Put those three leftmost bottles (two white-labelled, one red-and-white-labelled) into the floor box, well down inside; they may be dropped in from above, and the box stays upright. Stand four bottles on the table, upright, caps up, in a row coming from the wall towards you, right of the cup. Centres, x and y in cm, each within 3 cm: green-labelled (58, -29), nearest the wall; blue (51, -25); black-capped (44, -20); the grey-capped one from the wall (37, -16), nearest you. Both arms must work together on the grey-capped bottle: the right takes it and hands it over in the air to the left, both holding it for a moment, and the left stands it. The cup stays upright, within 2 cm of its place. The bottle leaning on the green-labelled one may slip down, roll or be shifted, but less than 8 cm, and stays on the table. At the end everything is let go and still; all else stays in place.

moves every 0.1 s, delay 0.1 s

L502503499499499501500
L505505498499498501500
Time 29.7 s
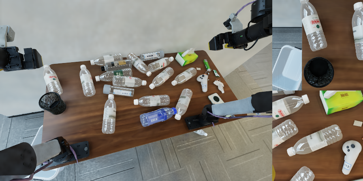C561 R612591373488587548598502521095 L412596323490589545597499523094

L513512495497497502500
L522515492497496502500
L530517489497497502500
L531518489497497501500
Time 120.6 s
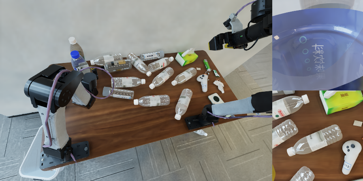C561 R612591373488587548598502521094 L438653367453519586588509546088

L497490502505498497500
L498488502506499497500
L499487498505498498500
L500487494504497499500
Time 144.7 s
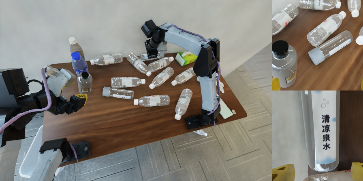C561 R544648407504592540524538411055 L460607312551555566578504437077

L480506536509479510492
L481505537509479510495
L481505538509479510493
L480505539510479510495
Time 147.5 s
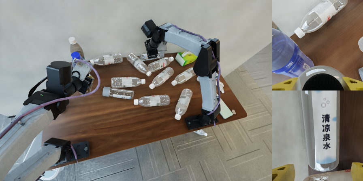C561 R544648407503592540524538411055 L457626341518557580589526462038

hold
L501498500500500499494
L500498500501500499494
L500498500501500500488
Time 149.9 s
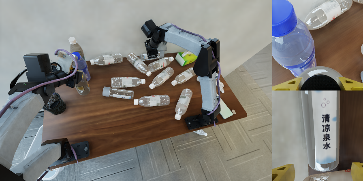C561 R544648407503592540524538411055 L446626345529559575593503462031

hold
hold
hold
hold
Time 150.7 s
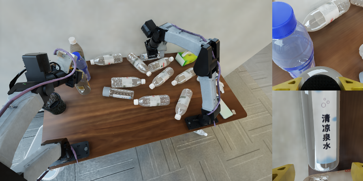C561 R544648407503592540524538411055 L447626345531558575592501461031

hold
hold
L500502500499500501514
hold
L500501500499500501496
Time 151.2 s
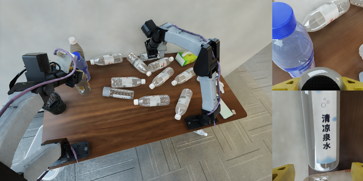C561 R544648407503592540524538411055 L447626345531558575592501461039

L500500500500500501489
L500500500500500501494
hold
hold
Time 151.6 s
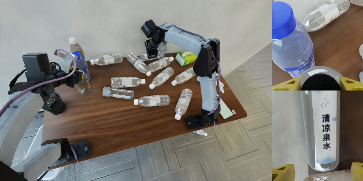C561 R544648407503592540524538411055 L447626345531558575592502460033

hold
L499500500499499500527
L499500499499499500527
L499500499499500500515
hold
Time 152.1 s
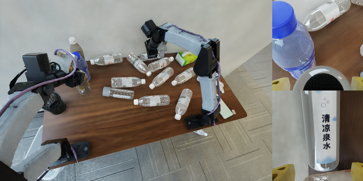C561 R544648407503592540524538411055 L446626345531558575592502461059

hold
hold
L501499495499501499500
L501500490497502499500
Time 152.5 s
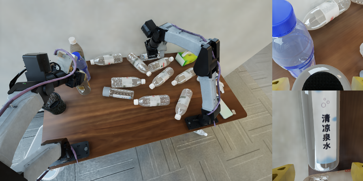C561 R544648407503592540524538411055 L446626345531559575592502461059

L500496480495502498505
L499489473495503498505
L500479470497504497500
L502476469499505497500
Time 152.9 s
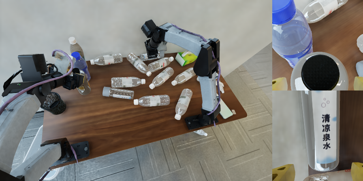C561 R544648407503592540524538411055 L445625340531562572592500461064

L508477467499508497500
L513479464499510497500
L520482461499513496507
L525486459498514495507
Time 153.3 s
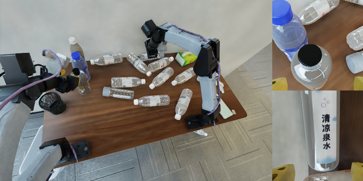C561 R544648407503592540524538411055 L446616332535560572590500456065

L529491457497515494508
L530493457496515493505
L523497469496512494500
L521495472498511495505
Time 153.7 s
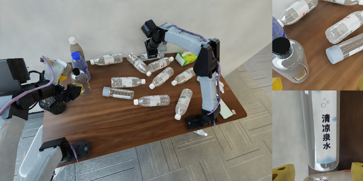C561 R544648407503592540524538411055 L452612321545560567584497446074

L519494474499511495505
L518492476500510495500
L517491478501509496500
L514491481502507497500
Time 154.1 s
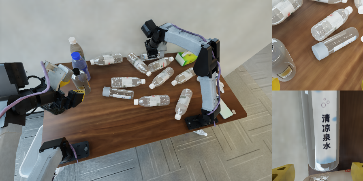C561 R544648407503592540524538411055 L457610314552559562579495439078

L513493483502506497500
L511494485502506497500
L510495487501505497500
L509496490501505497500
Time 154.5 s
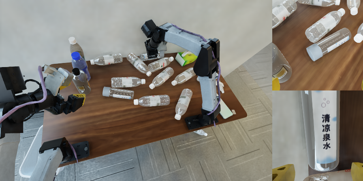C561 R544648407503592540524538411055 L459608310554557562577497436078

L509495490501504497500
L509495490502504497500
L509494489502504498500
L508495491501504498500
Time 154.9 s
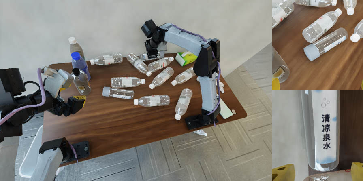C561 R544648407503592540524538411055 L460607308555556562576497435078

L507496493501504497500
L506498495500504497500
L506499496500503497500
L506499496500503497500
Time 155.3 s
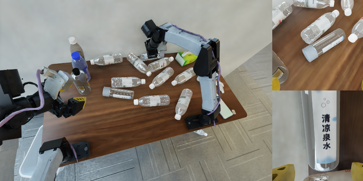C561 R544648407503592540524538411055 L461606307556556561575498434079

L505499497500502497500
L504499497
L503500498
L502501498
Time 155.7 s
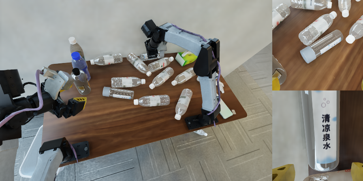C561 R544648407503592540524538411055 L462605307558554561574497432079

L501502499
L500503499
L500503500
L500503500
